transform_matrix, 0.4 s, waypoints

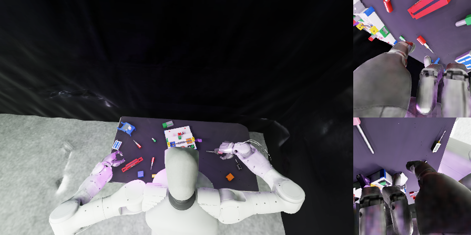R 346 -272 168, -11 14 -98, -77 -64 0, 21, tips -38 -80 198, -34 -106 195, -18 -75 99, 1 -78 91, 19 -87 80. L 282 435 129, 31 -48 -82, 72 68 -13, 31, tips -44 76 197, -42 115 198, -17 75 101, 3 76 93, 21 82 84. Camera -86 36 1324, 53 2 -85, 8 -100 2
right matrix: 0.629 -0.769 -0.114 0.346 -0.756 -0.640 0.140 -0.272 -0.181 -0.002 -0.984 0.168; gripper: 0.021; thumb: -0.038 -0.080 0.198; index: -0.034 -0.106 0.195; middle: -0.018 -0.075 0.099; ring: 0.001 -0.078 0.091; little: 0.019 -0.087 0.080
left matrix: -0.620 0.722 0.307 0.282 0.556 0.680 -0.478 0.435 -0.553 -0.126 -0.823 0.129; gripper: 0.031; thumb: -0.044 0.076 0.197; index: -0.042 0.115 0.198; middle: -0.017 0.075 0.101; ring: 0.003 0.076 0.093; little: 0.021 0.082 0.084

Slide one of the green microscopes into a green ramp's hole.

right matrix: 0.629 -0.769 -0.114 0.346 -0.757 -0.639 0.140 -0.272 -0.181 -0.002 -0.984 0.168; gripper: 0.023; thumb: -0.038 -0.080 0.197
left matrix: -0.621 0.703 0.346 0.269 0.585 0.710 -0.393 0.478 -0.522 -0.042 -0.852 0.074; gripper: 0.034; thumb: -0.044 0.077 0.197; index: -0.042 0.114 0.197
